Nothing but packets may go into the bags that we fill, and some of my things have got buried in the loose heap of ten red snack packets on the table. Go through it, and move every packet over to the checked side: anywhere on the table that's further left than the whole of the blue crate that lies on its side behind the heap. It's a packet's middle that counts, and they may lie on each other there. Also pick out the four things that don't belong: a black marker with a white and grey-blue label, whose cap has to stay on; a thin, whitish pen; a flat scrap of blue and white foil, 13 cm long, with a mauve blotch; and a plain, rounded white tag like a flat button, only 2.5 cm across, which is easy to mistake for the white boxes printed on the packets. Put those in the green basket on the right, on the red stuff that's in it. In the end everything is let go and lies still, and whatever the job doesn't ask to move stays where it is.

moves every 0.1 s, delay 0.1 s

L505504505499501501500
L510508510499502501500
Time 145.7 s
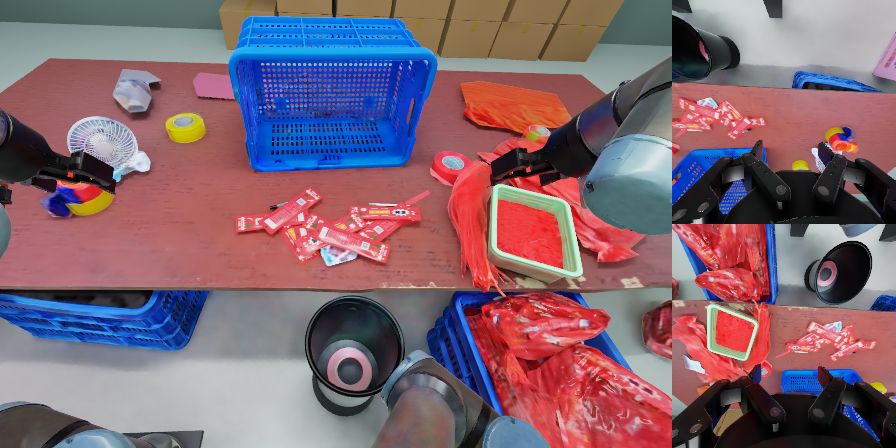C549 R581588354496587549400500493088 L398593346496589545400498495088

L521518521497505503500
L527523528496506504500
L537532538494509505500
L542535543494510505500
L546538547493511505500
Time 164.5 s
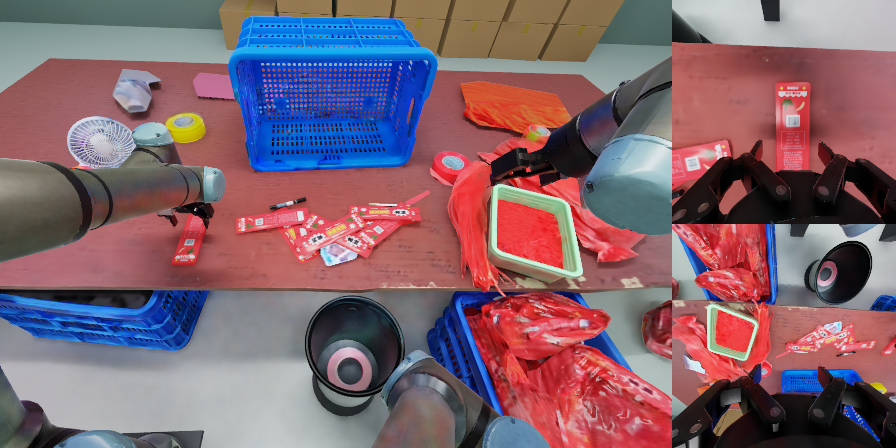C549 R581588354496587549400500493088 L399680399497600500400497499088

L564475496501519501500
L568486497502520501500
L571497496501521501500
L571498496501521500500
L571499496501522501500
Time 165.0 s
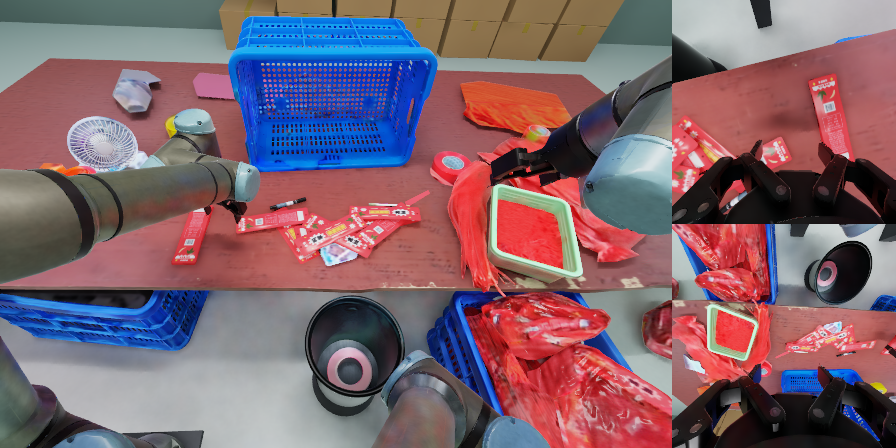C549 R581588354496587549400500493088 L427671399496600502404496528088

L571500496501522501500
L572500496502522501500
L572500496501521501500
L572500496501521502500
L572500496501521502500
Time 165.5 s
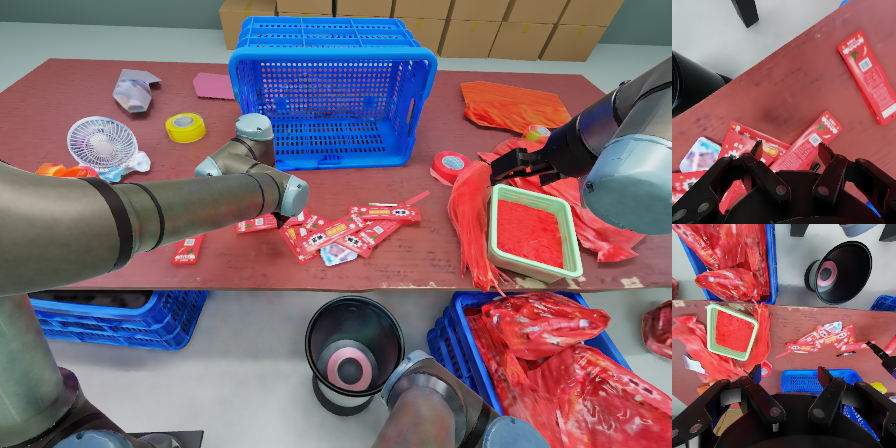C549 R581588354496587549400500493088 L463671398496600505421493561088

L571502496501521502500
L571503496501521501500
L561509497501519502500
L552514497501516501500
L531517498501510501500
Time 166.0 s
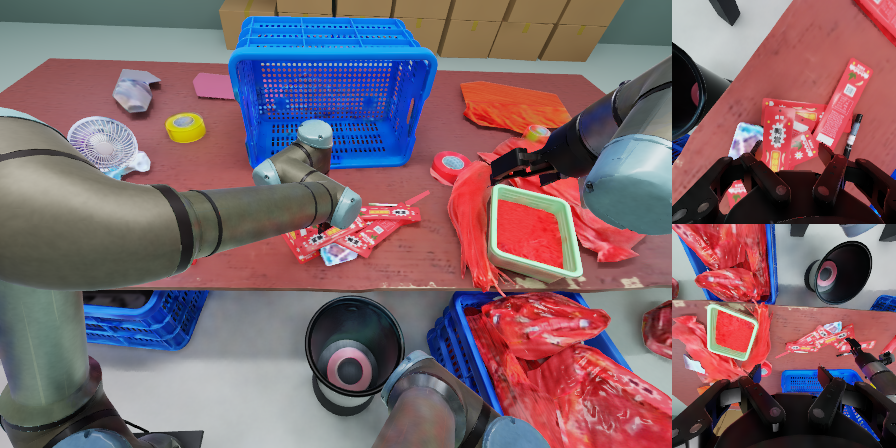C549 R581588354496587549400500493088 L490673398495600508441491581088

L517516499500505500500
L504510500
L501505500
hold
hold
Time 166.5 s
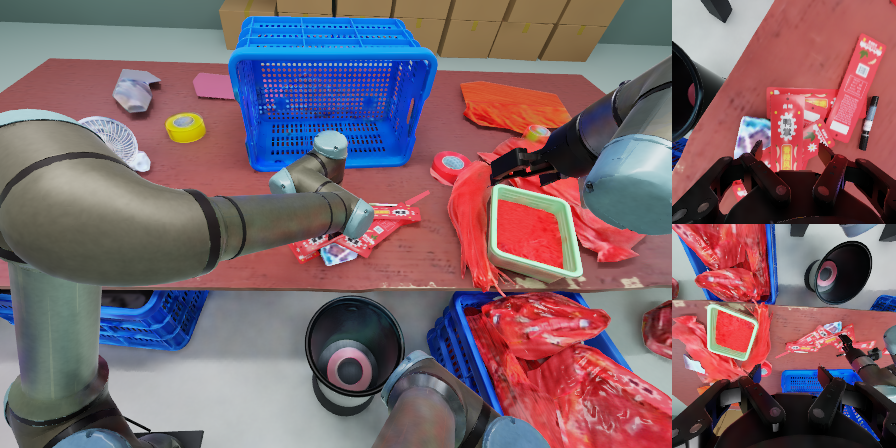C549 R581588354496587549400500493088 L497678398495600508447491584088

hold
L501505500
L502511500
L502521500499500500500
L501527500498500500500
L500525500
L498520501
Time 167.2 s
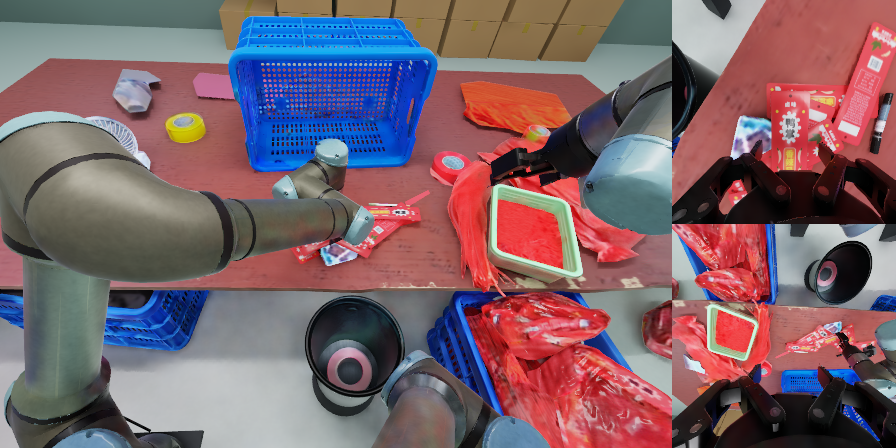C549 R581588354496587549400500493088 L498685398496600507447492584088

L498511500
L498506500
L499502500500500500464
L499501500500500500464
L499501500500500500467
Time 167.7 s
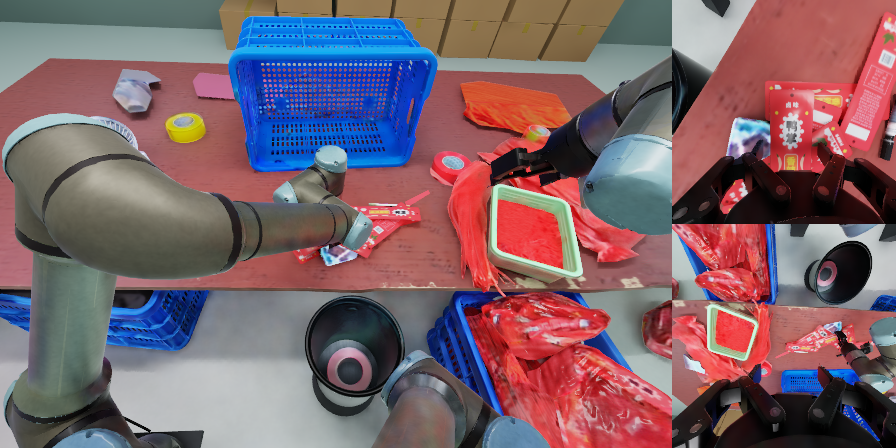C549 R581588354496587549400500493088 L498689398496600507447492585069

L499501500500500500484
L499495500500500500483
L499490500500500500483
L499478500500499500460
L501469501500500500460
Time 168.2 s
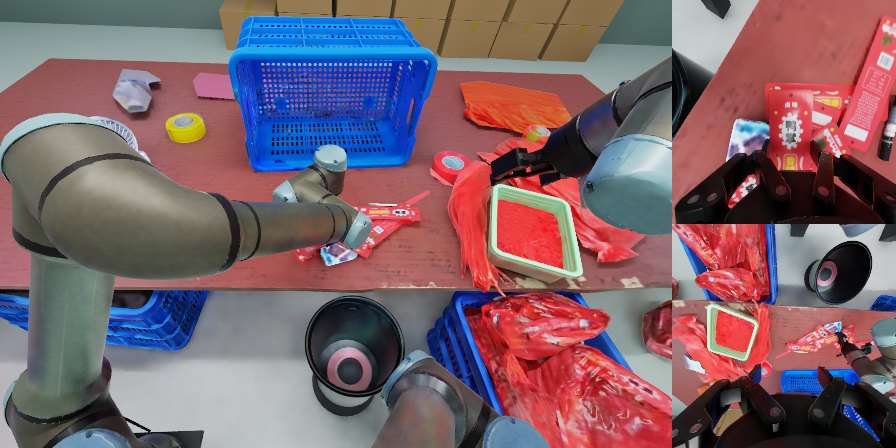C549 R581588354496587549400500493088 L497688398495600506447492585065

L501470501500500500460
L501478501
L501488501
L501493501
L501497501
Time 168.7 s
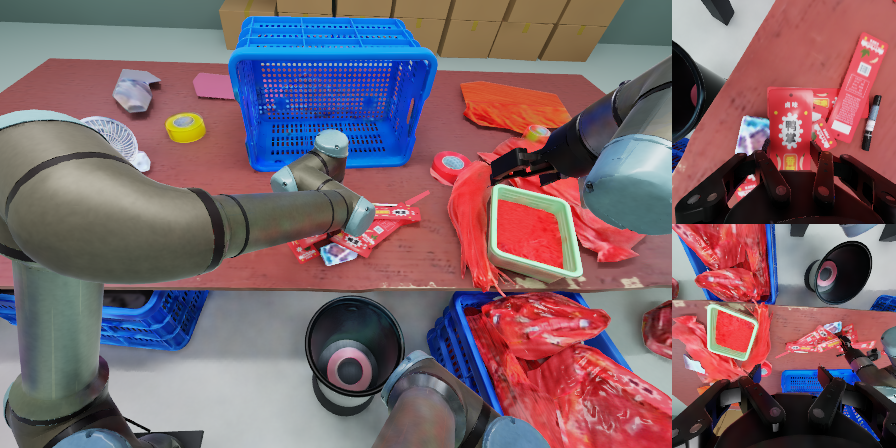C549 R581588354496587549400500493088 L497679398495600506447492585065

L501498501
L501498501
L501498500
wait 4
L493500500500498499490
L486500500500496499490
L466500500500490499490
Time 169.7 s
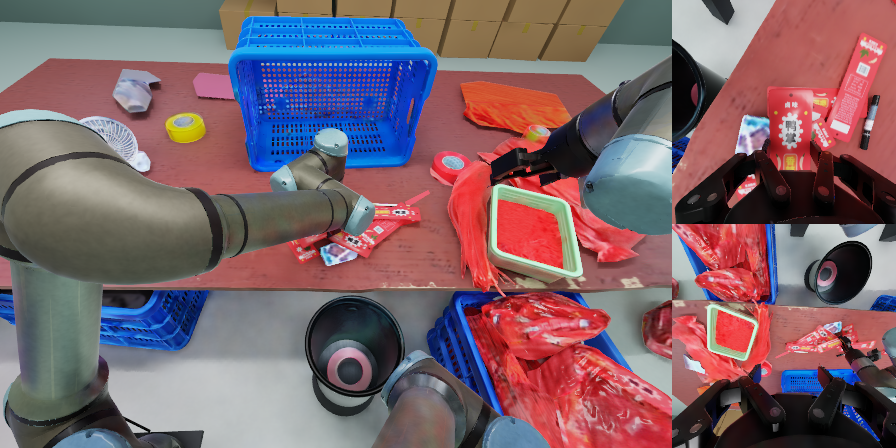C549 R581588354496587549400500493088 L496678398496600506446492584065

L452500500500486499490
L434500500499480498490
L427500500499479498490
L422500500499477498490
L423500499499478498490
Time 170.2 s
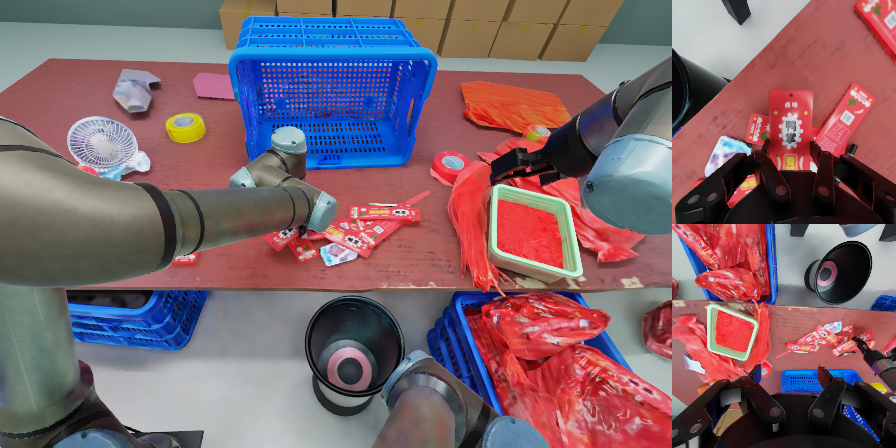C549 R581588354496587549400500493088 L471678397497600505426494568065

L423500500499477498490
L423500500499477498490
L422500500499477499490
L422500499499477498490
L422501499499478499490
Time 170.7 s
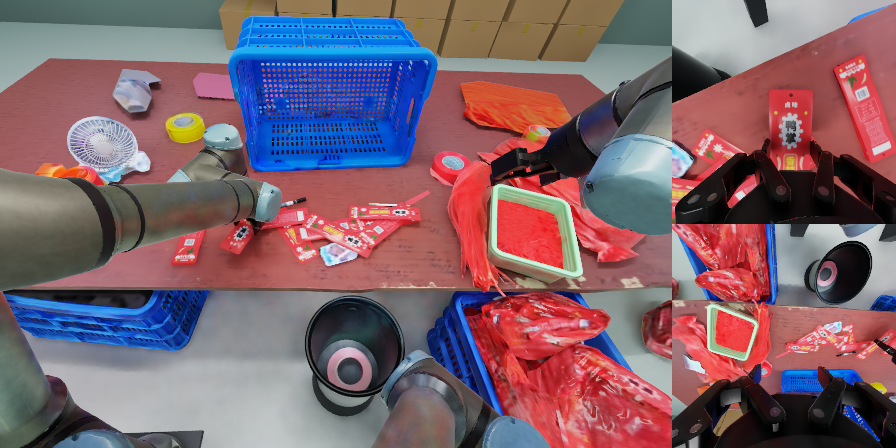C549 R581588354496587549400500493088 L437678396498600503407497537065

L422501499499477498490
L424505499499478499490
L425508499498478499490
L443520499498484499490
L459528499499488499490
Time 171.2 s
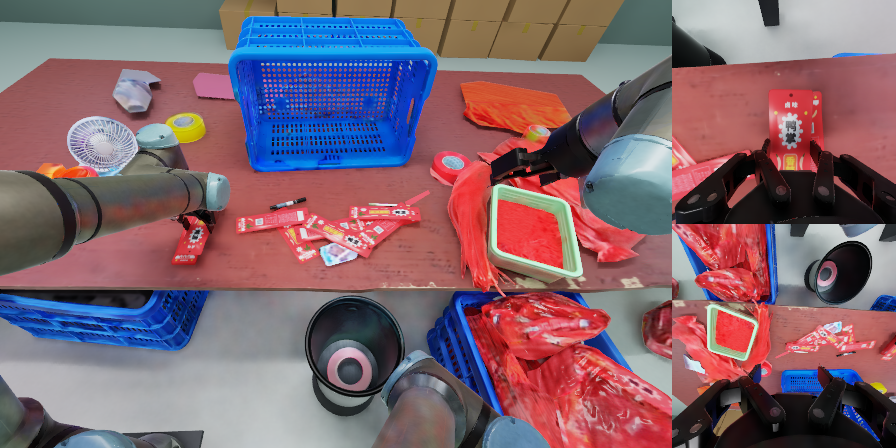C549 R581588354496587549400500493088 L403679394500600501400500504065

L483528499500495500490
L492522499
L499513499499500500524
L500509499499500500524
L500504499499500500524
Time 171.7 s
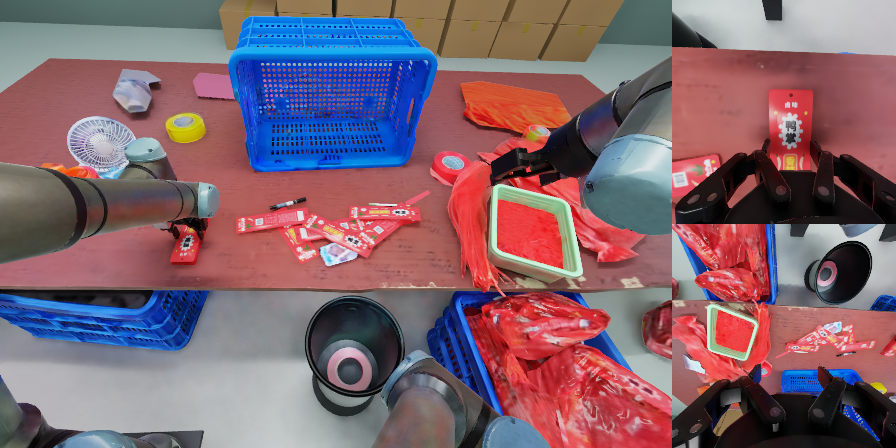C549 R581588354496587549400500493088 L396688394500600500400500497073

L500503499500500500515
L500502499
L500502499
hold
hold
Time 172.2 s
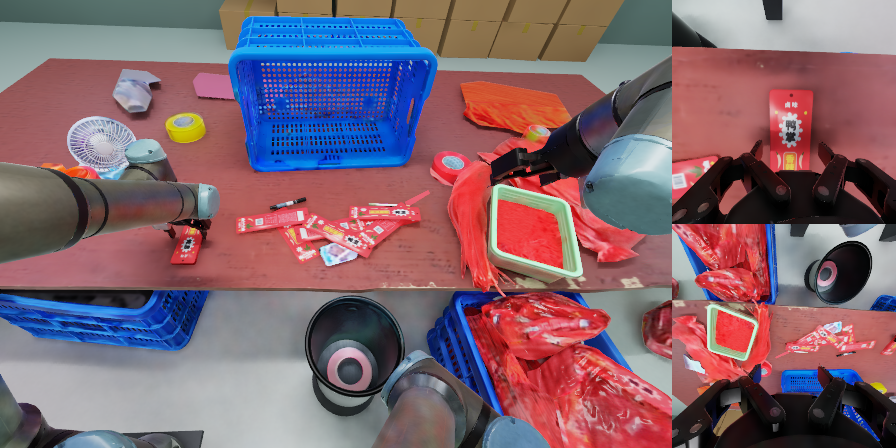C549 R581588354496587549400500493088 L396689394500600501400500497088

L500494500
L500487500
L508470503500506500500
L516457506500512500500
L535457512501527499500
L547466516501537499500
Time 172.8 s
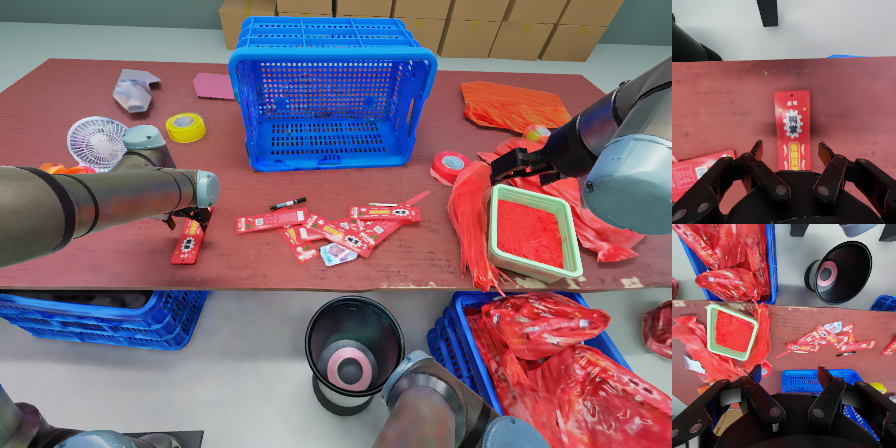C549 R581588354496587549400500493088 L401676396500600500401500510088

L557482519501544499500
L557490520501543499500
L557499520502543499500
L557501519502544499500
L557504519502544499500
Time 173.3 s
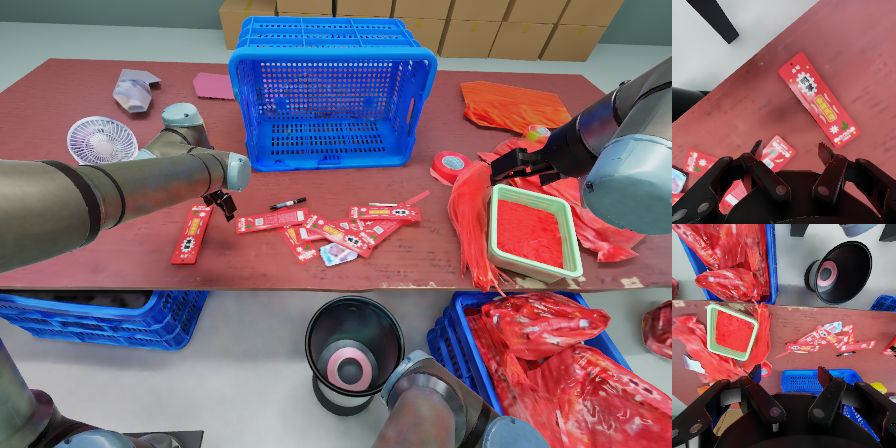C549 R581588354496587549400500493088 L423671404502600501425501566088

L557507519502544499500
L550517517502538499500
L543525515502533500500
L526527509501519500500
L514522505501510500500
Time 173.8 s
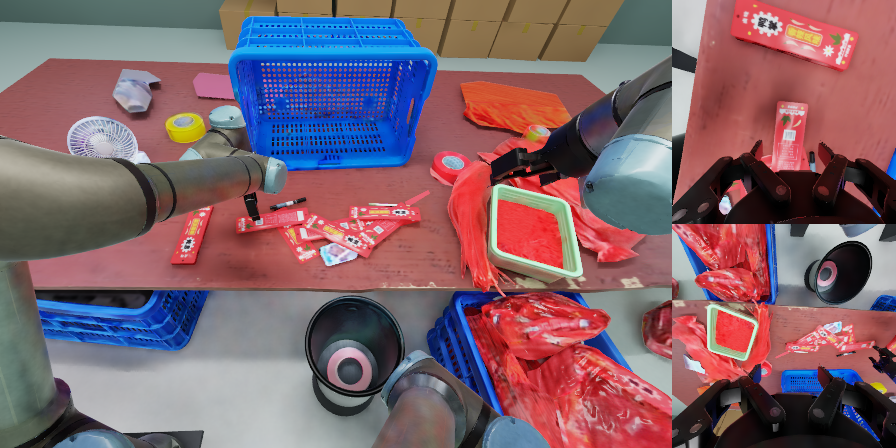C549 R581588354496587549400500493088 L446679413505600502479499598088

L503512501
L501506500
hold
hold
L500507499
L500513499
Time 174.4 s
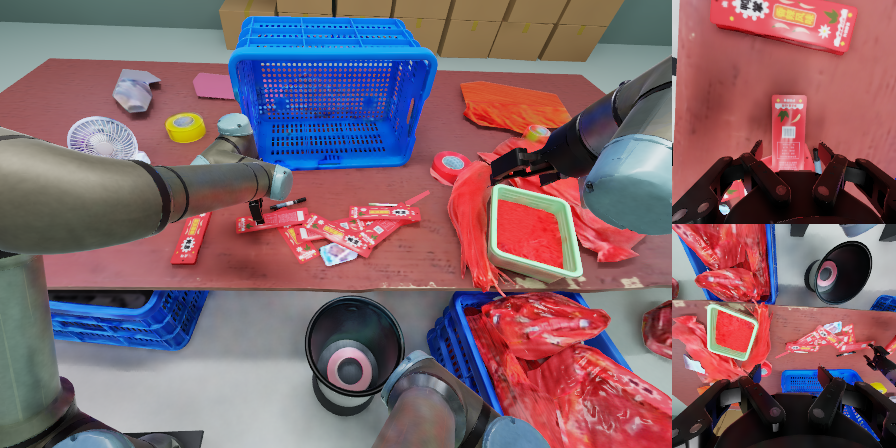C549 R581588354496587549400500493088 L447682414505600503480498598088

L501522500
L501527500
L501525500
L501520500
L501510501
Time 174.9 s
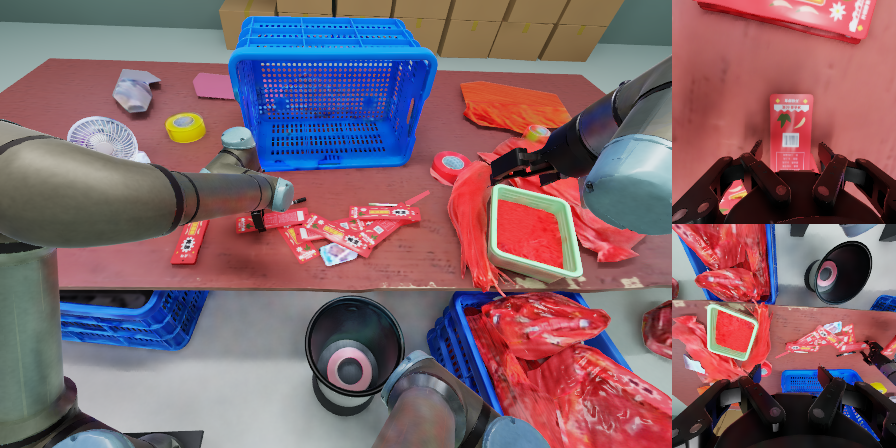C549 R581588354496587549400500493088 L447691414505600503481498598088

L501505500
L501501500501500500464
L501501500501500500464
L500500500501500500467
L500499500500500500484
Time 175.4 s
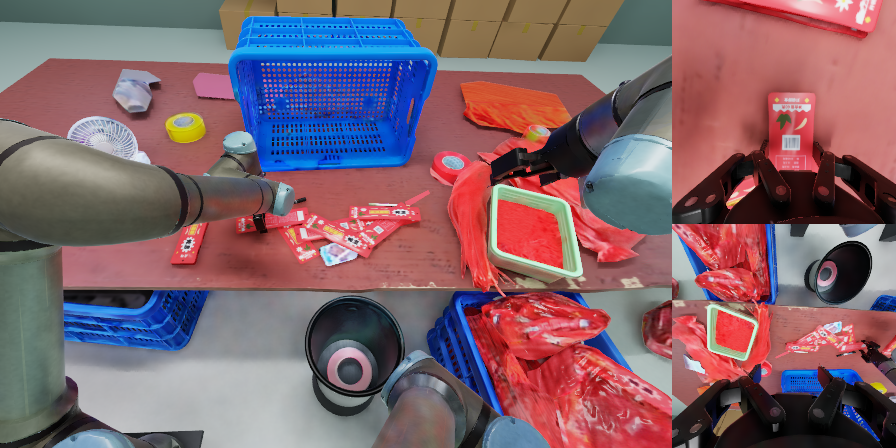C549 R581588354496587549400500493088 L447694414505600503481498598067

L500492499500500500484
L500487500500500500484
L500472500500500500467
L501462502500500500467
L501454501501500500460
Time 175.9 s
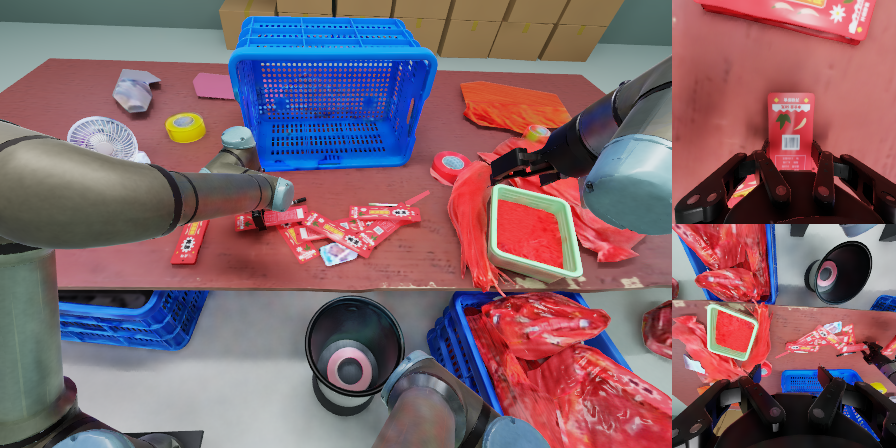C549 R581588354496587549400500493088 L447686413505600503481498598065

L500454501501500500460
L500465501501500500460
L500475501
L500489501
L500493501
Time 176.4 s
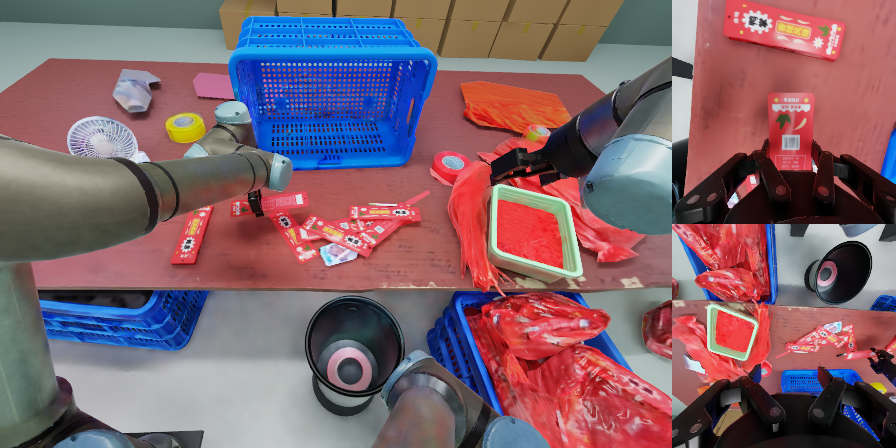C549 R581588354496587549400500493088 L447673413504600503481498598065

L500497501
L500498500
L500498501
L500498501
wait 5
L495500498500496500490
L490501496499492500490
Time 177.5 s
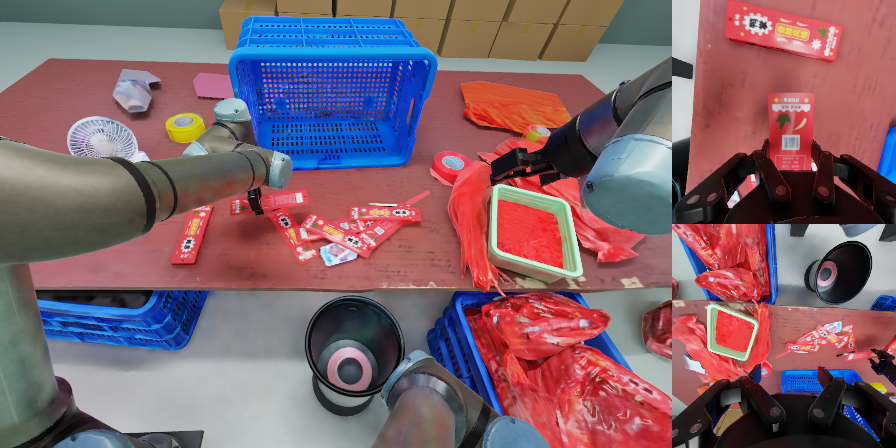C549 R581588354496587549400500493088 L447672414504600504480497598065

L476502491499482500490
L467503488498475500490
L454503483498465500490
L449503482498461500490
L444504480498458500490
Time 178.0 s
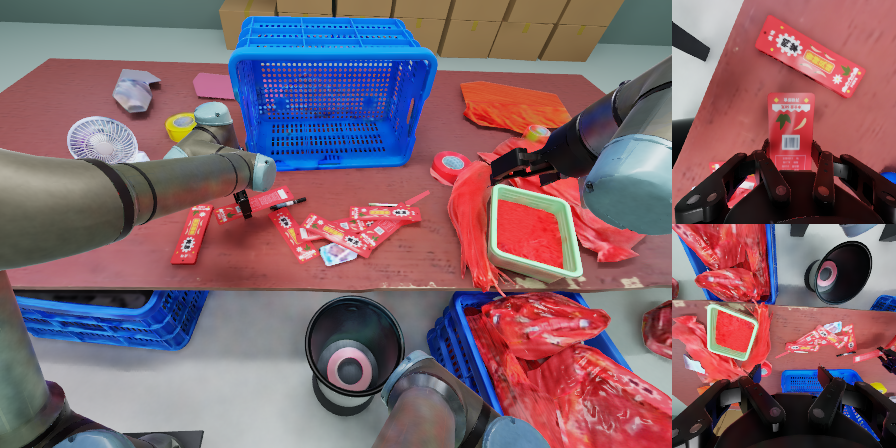C549 R581588354496587549400500493088 L434673408503600503447500585065

L444504480498458501490
L444505479498458501490
L444505479498457501490
L444511480499458500490
L445517481499459501490
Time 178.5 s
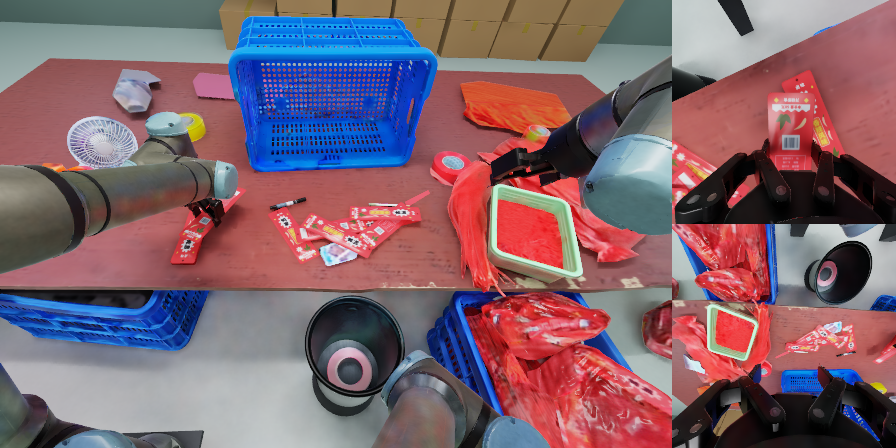C549 R581588354496587549400500493088 L409675398501600501406501534065

L459527485499470501490
L473532490499479501490
L489530495500491500490
L495523497500496500490
L500513499500500500524
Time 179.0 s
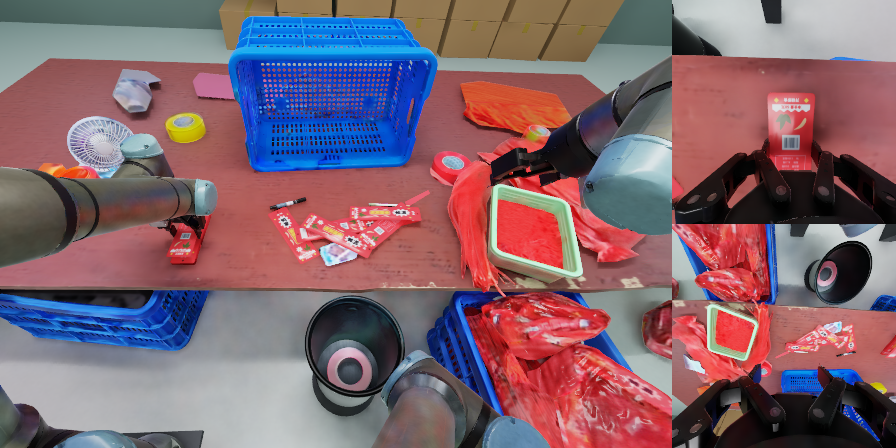C549 R581588354496587549400500493088 L396685393500600501400500497065

L500508499499500500523
L500504499500500500524
L500503499499500500515
L500502499
L500502499
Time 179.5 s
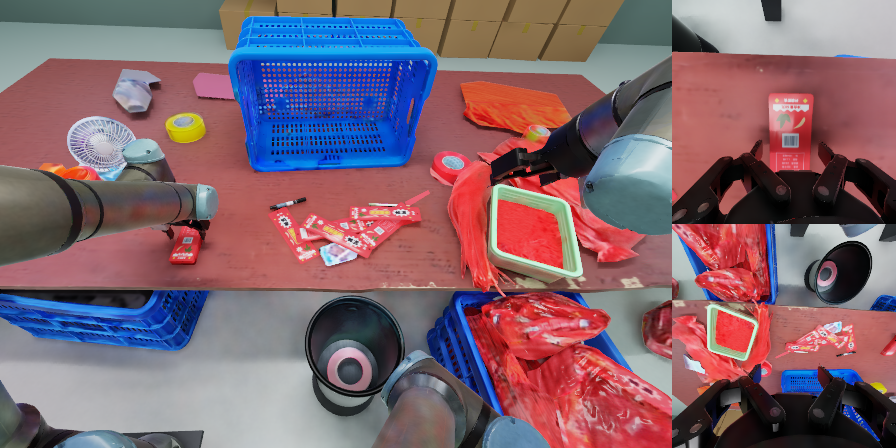C549 R581588354496587549400500493088 L396688392500600501400500497088

L500502499
L500502500
hold
hold
hold
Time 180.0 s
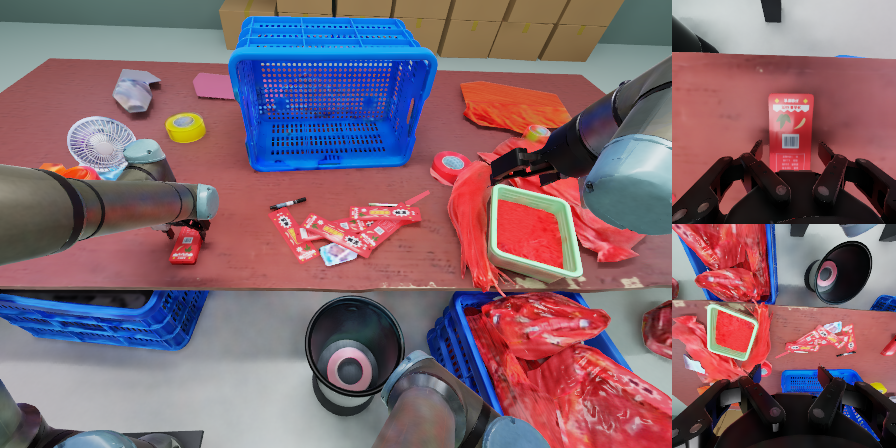C549 R581588354496587549400500493088 L396688392500600500400500497088

hold
L500493500
L501487500
L510470502500497500500
L519458504500494500500
L542458509500487499500
L558468511499482499500
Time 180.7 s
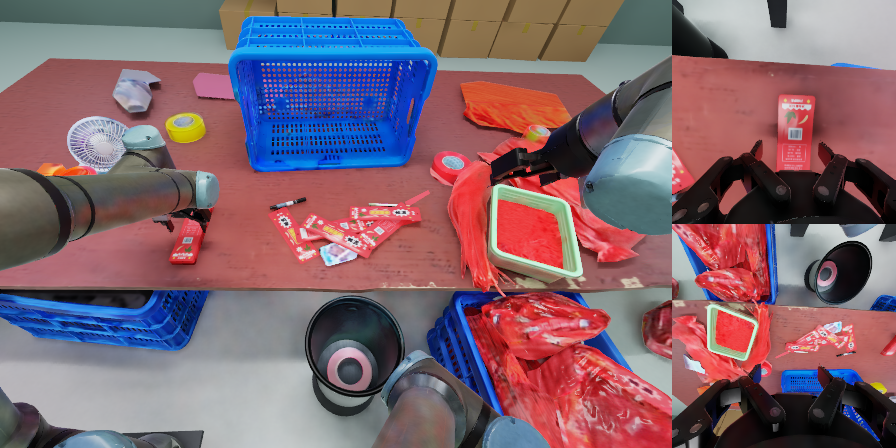C549 R581588354496587549400500493088 L400678393500600499400500492088

L573484514499478499500
L574492514498477499500
L576500515498477499500
L575500514497476499500
L575500514498477500500
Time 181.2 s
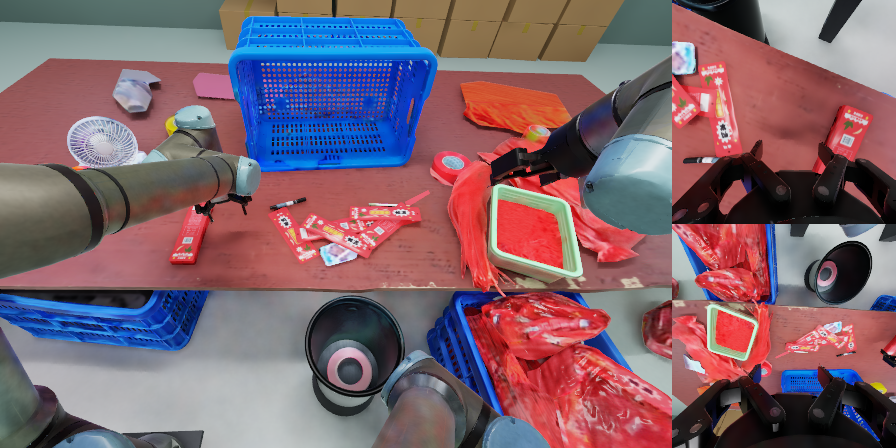C549 R581588354496587549400500493088 L431672401502600497409501459088

L575500514497476500500
L576501514497477500500
L576501514497477500500
L576500514498477500500
L575500514497477500500
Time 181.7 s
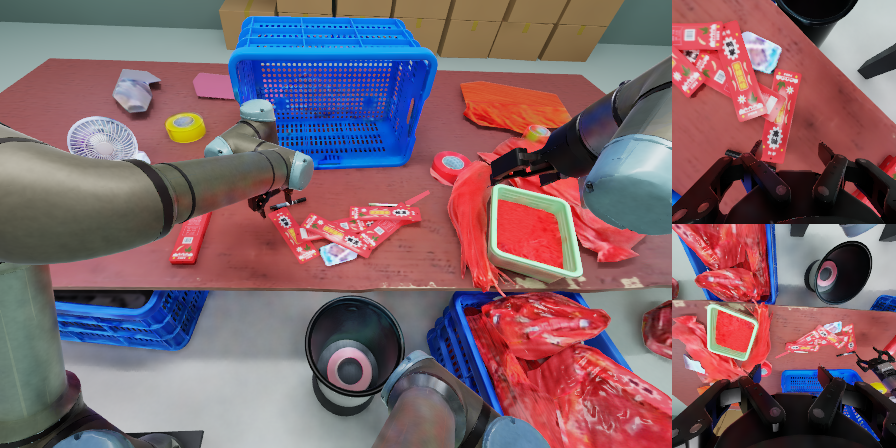C549 R581588354496587549400500493088 L464672409504600494430499429088

L575500514497476500500
L575501514497477500500
L576501513497477501500
L575501513496477501500
L575502513496476501500
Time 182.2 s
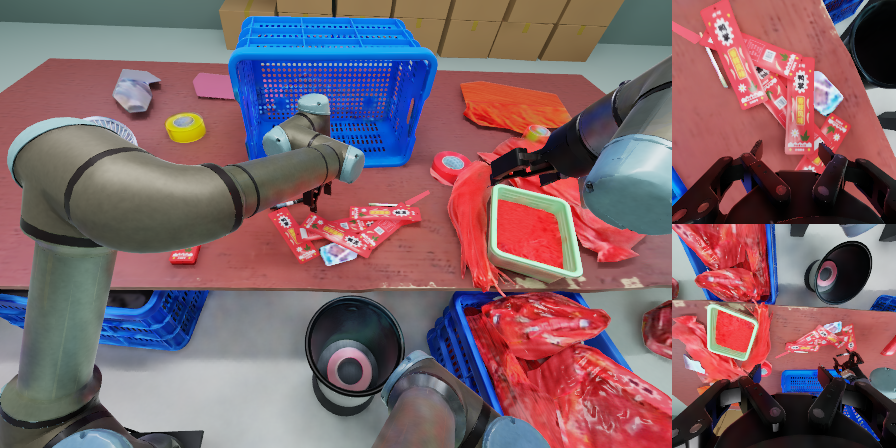C549 R581588354496587549400500493088 L498672417506599492460495408088

L575504514496476501500
L566512512497480501500
L557519510497483501500
L533523505499490501500
L518520502499495501500
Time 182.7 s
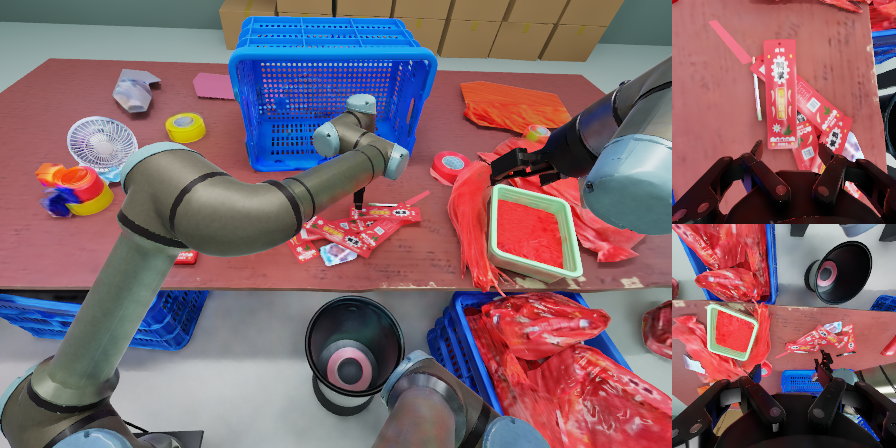C549 R581588354496587549400500493088 L527676424508599489491490401088

L504512500
L502506500
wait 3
L501506500
L501512501
L501522501
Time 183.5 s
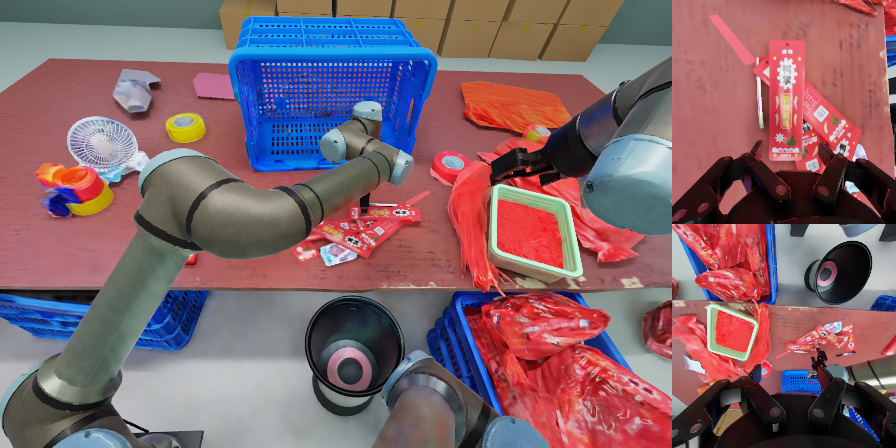C549 R581588354496587549400500493088 L529682424508599489494489401088

L501527501499500500500
L501525500
L501520499
L500510499
L500506499
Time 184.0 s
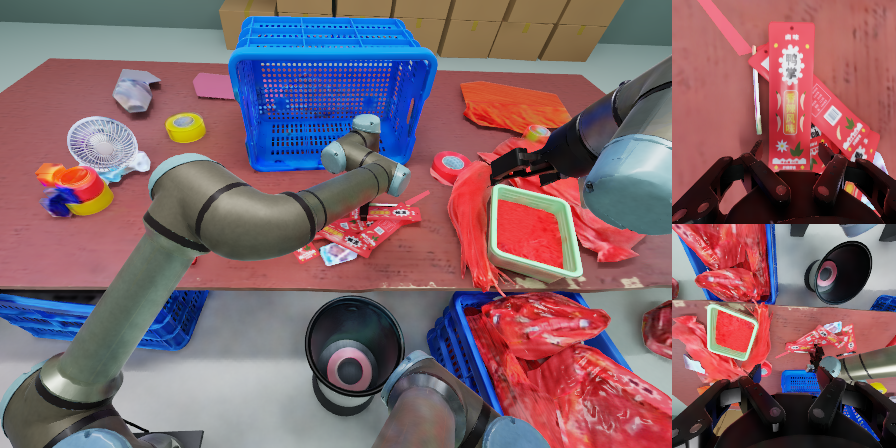C549 R581588354496587549400500493088 L530691424508599488494488401088

L500501500500500500464
L500501500500500500464
L500501500500500500467
L500501500500500500484
L500496500500500500482
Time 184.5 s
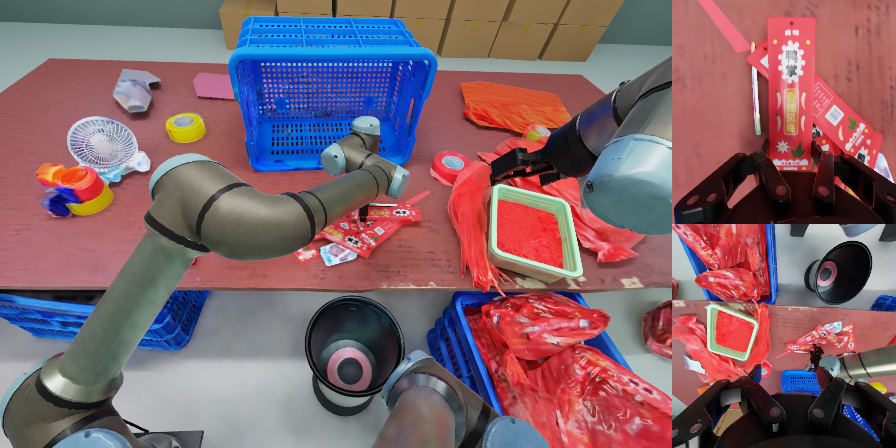C549 R581588354496587549400500493088 L530691424508599488494488401066

L500490500500500500483
L500478500500500500460
L501467501500500499460
L501469501500500499460
L501476500
